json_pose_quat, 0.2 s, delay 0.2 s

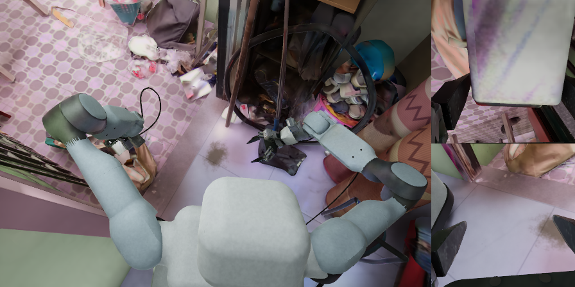R 384 -70 313, -27 79 -55, 96 19 -19, 91. L 429 550 237, 9 53 -85, -83 51 23, 78. Camera 3 53 1427, 35 2 -94, 7 -100 1
{"right": {"position": [0.384, -0.070, 0.313], "rotation": [0.414, -0.594, -0.651, -0.229], "gripper": 0.091}, "left": {"position": [0.429, 0.550, 0.237], "rotation": [0.168, -0.441, 0.853, 0.221], "gripper": 0.078}}

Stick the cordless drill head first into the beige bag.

{"right": {"rotation": [0.415, -0.594, -0.651, -0.229], "gripper": 0.092}, "left": {"position": [0.411, 0.537, 0.217], "rotation": [0.170, -0.439, 0.856, 0.212], "gripper": 0.036}}
